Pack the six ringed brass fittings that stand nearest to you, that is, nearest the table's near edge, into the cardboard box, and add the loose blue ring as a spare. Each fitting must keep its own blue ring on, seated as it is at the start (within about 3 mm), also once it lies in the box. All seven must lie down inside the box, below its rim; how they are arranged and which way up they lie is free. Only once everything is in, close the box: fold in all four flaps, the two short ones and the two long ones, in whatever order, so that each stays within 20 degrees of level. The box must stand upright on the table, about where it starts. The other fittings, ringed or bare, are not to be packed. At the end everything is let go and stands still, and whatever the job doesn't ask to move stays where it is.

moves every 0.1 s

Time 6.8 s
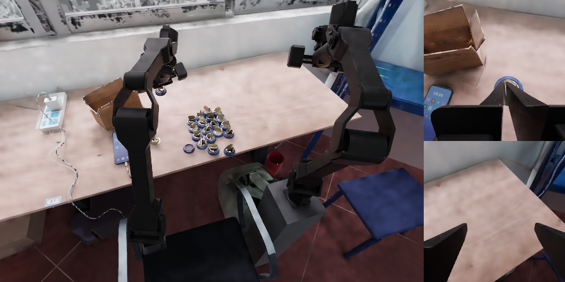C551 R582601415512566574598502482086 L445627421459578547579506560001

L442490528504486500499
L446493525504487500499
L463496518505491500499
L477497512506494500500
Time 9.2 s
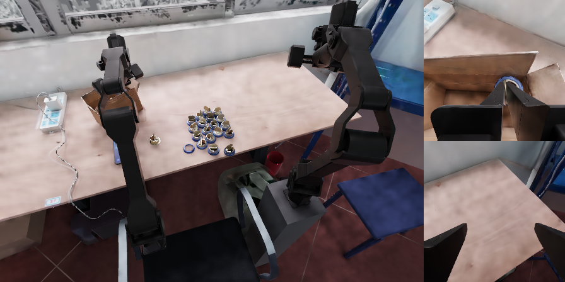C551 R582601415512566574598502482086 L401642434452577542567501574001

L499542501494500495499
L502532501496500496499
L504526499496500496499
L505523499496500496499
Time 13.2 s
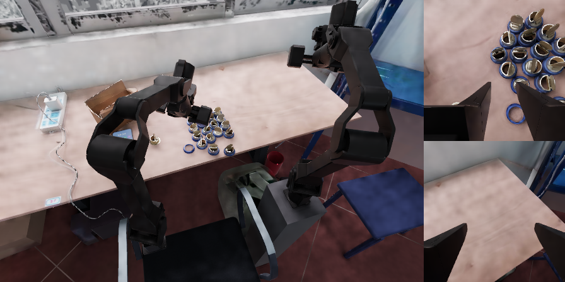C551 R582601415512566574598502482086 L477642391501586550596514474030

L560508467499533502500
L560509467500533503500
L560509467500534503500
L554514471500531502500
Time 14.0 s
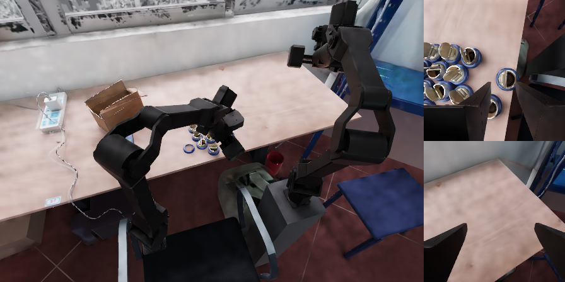C551 R582601415512566574598502482086 L514652370533588535550515415030

L503502499
hold
hold
L502504502500501500492
L504508504500502500492
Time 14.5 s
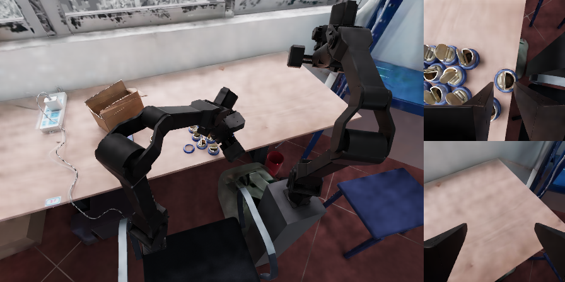C551 R582601415512566574598502482086 L515654370533588535549516414021

L506513506500503500500
L507515506500504500500
L506513505500504500500
L505510504500503500500
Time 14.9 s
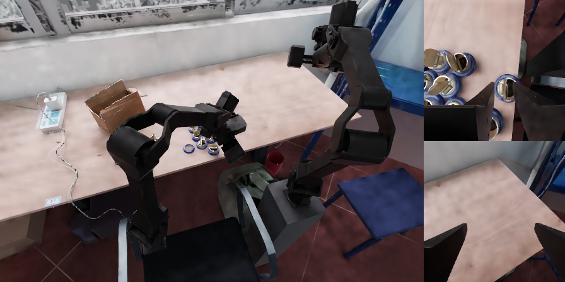C551 R582601415512566574598502482086 L517659372535588533545515412022

L503505503501502500478
L501501502501501500478
L501500500500500500491
hold
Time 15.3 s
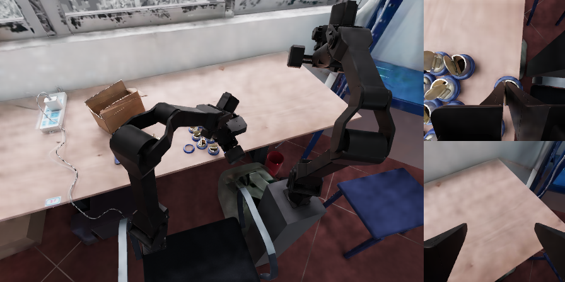C551 R582601415512566574598502482086 L518660373535588533544516412002

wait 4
L500489499
L499479500
L497464501500499500499
L495455502500498499499
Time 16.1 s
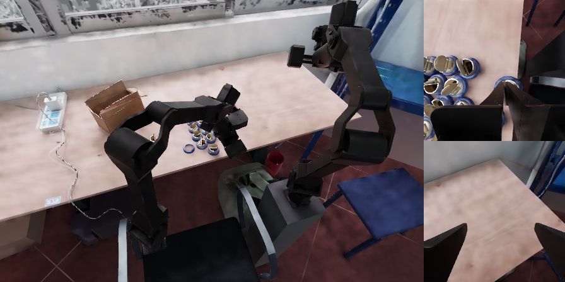C551 R582601415512566574598502482086 L517651373535588533544515412002

L480462512500487499499
L466476521500478499499
L451486530500468498499
L443487535501464498499
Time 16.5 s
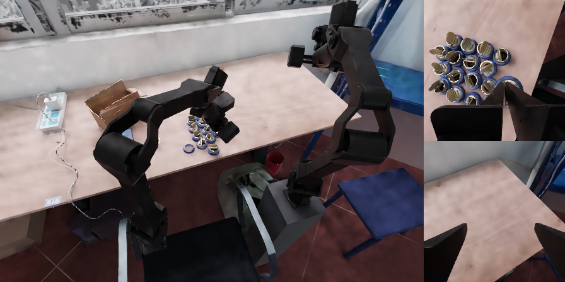C551 R582601415512566574598502482086 L503642382523588542570515431002

L439487537501462497499
L439487537502461497499
L439487537502462497499
L440486536503463497499
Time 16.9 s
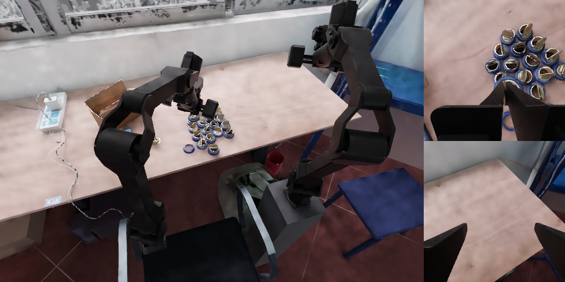C551 R582601415512566574598502482086 L479637397500586551596514477002

L440486536504464496499
L439486536504465497499
L439486536505466497499
L439486535506466497499
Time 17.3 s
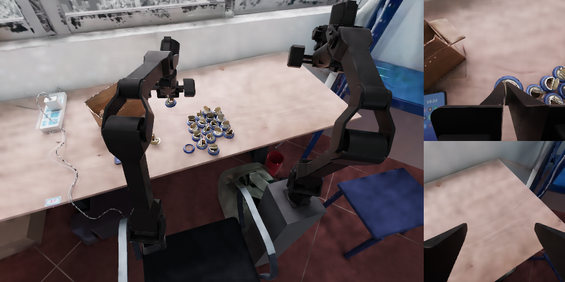C551 R582601415512566574598502482086 L455632412477583551596511525002

L440487535507467497499
L439488536507468497499
L443490534507472498499
L447493531507474498499
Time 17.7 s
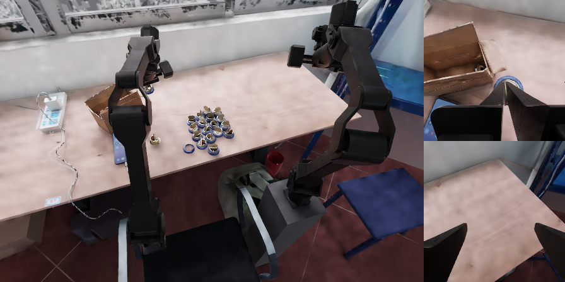C551 R582601415512566574598502482086 L432629426458579544577506563002

L463496522507482499499
L476497514507489500499
L490498506504496500499
L497498502
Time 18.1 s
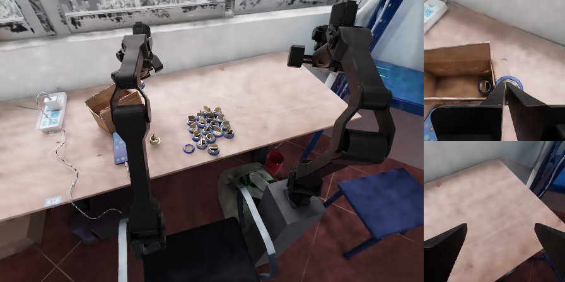C551 R582601415512566574598502482086 L423629431452577543568501573002

hold
hold
hold
L500498501
hold
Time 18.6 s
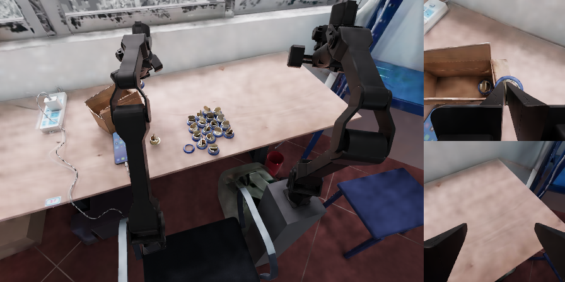C551 R582601415512566574598502482086 L423629431452577543568501573002

hold
hold
hold
L492501497499499500499
L482502494498498500499
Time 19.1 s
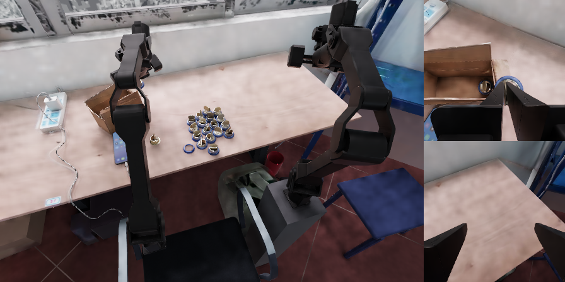C551 R582601415512566574598502482086 L422629430452577542567501574002

L462504487497497499499
L448505482496497497499
L450515483495497496499
L459523488495497495499
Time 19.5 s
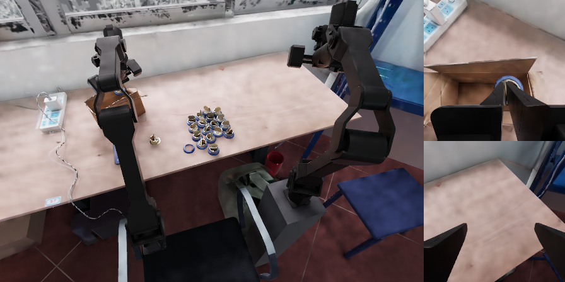C551 R582601415512566574598502482086 L403633424454581535563502577002

L478538495494499493499
L488546499493500492499
L495546500493500493499
L498543502495500494499
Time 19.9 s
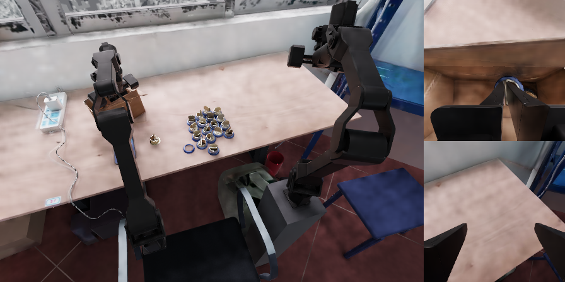C551 R582601415512566574598502482086 L399650423462588528563502578002

L494529495496500495499
L490517490496500495499
L487517485494500495499
L484516483494500495499
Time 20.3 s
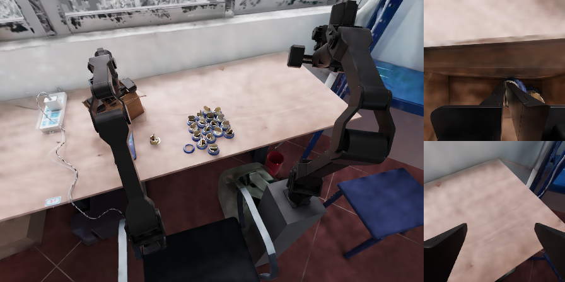C551 R582601415512566574598502482086 L397654421469591526564499577002

L485515482494500496499
L488513484495500497499
L491510487496500497499
L492507490497500497499
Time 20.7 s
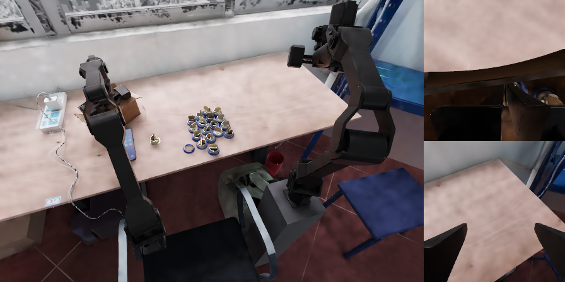C551 R582601415512566574598502482086 L392658414473594520564501577002

L494505494498499499514
L497503497499499500509
L499503499499500500507
L499504499
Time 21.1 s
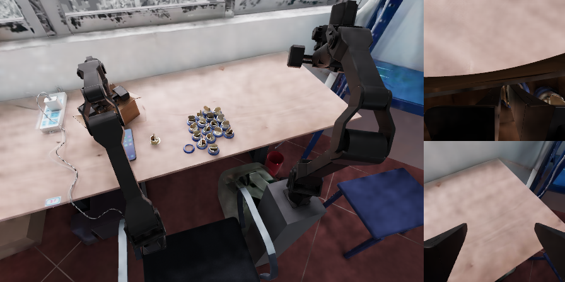C551 R582601415512566574598502482086 L392659414474595519563501577007

L499503499
L499503498
L499502499
L499502499
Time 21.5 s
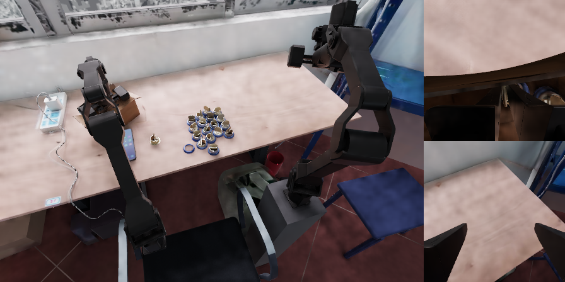C551 R582601415512566574598502482086 L392659414474595519563501577007

L498502498
hold
L500502499
L499492498501500501500
L501481498502500502500
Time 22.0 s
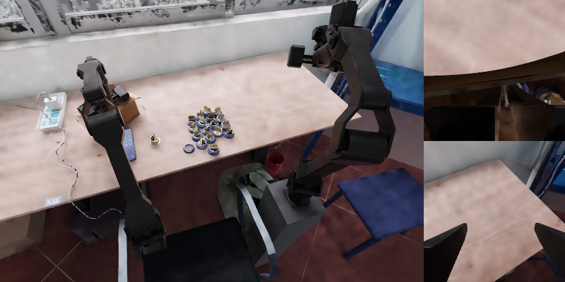C551 R582601415512566574598502482086 L391658413474595519563502577007

L506466495502500504500
L512452494503500504500
L520449491504502503500
L524451488503504503500
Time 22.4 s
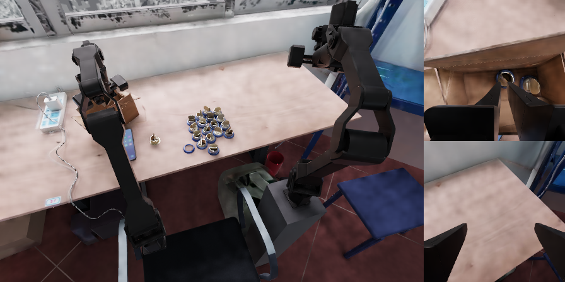C551 R582601415512566574598502482086 L396641410469592522564503577008

L538470484500515502500
L550485483498525501500
L561498481496534501523
L566502480496539501523
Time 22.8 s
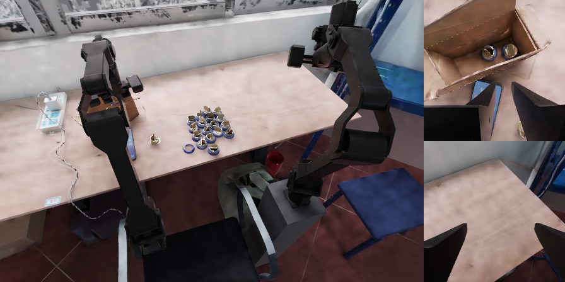C551 R582601415512566574598502482086 L416635402478593528587506549027

L567505478497542502511
L567508478498542502500
L567509478499543502500
L568510478499544502500
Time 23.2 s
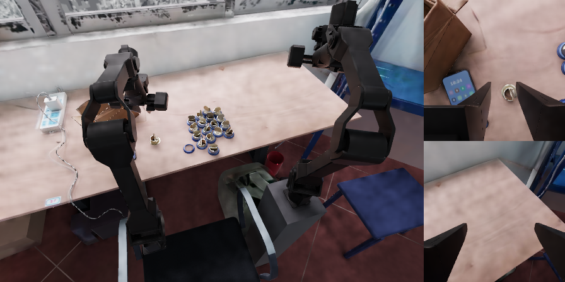C551 R582601415512566574598502482086 L442638393496594533599507493030

L568510478500545502500
L567509477501546502500
L568508477503547502500
L567509476503548501500
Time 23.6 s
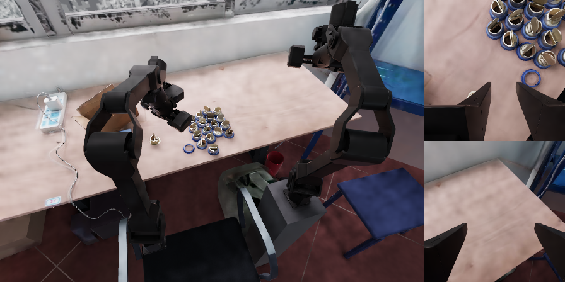C551 R582601415512566574598502482086 L468642383516594530575508434030

L567509477504549501500
L567509477504549500500
L560513480505545499500
L554518481505541499500
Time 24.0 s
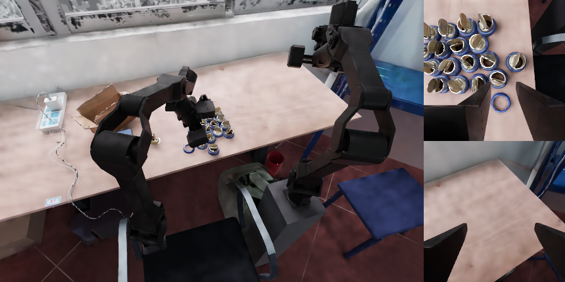C551 R582601415512566574598502482086 L492647374534592518521512403030

L535518487504528499500
L521514494503517499500
L509507498501506499500
L504501499
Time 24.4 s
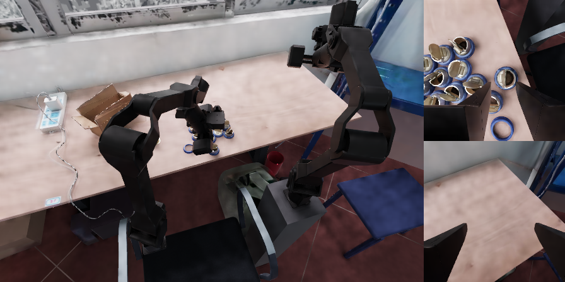C551 R582601415512566574598502482086 L500653372538592513500514401030

L502498500
L501498500
L501498500
L501498500
L501498500
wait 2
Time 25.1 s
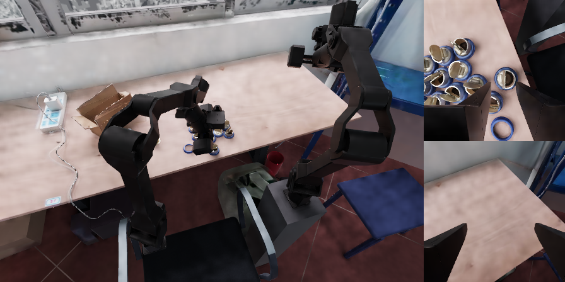C551 R582601415512566574598502482086 L500652372539591513500514401030

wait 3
L502505500500501500492
L504511501500502500492
L505516501500503500500
L507517502500504500500
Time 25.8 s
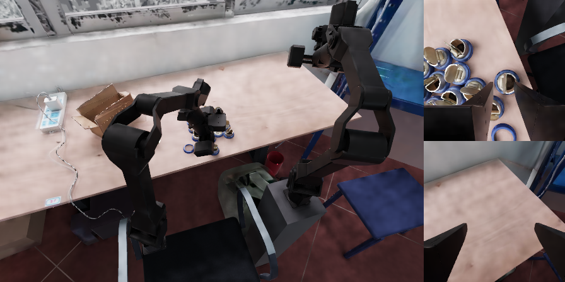C551 R582601415512566574598502482086 L501656372539591512497514401022

L506514502500503500500
L505512501
L502507500500501500478
L500504500500501500478
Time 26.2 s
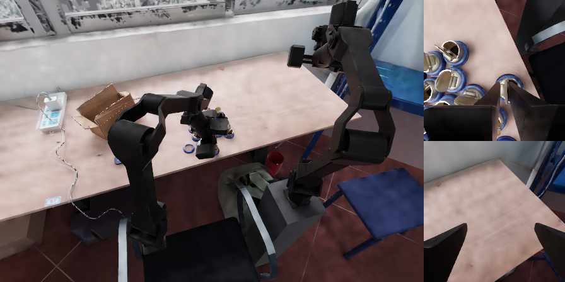C551 R582601415512566574598502482086 L503660372540591511495514401005

L500501500500501500491
hold
hold
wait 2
L500490499
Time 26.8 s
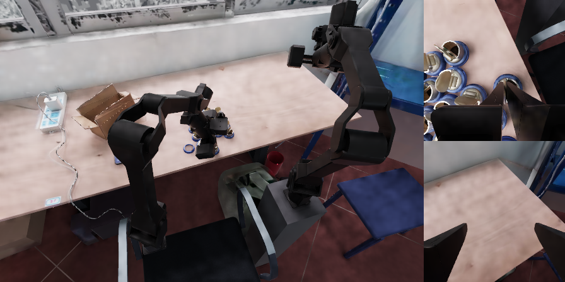C551 R582601415512566574598502482086 L503660372540591511494514401001

L500479499
L498464501500498500499
L496455503501496500499
L482462513500482501499
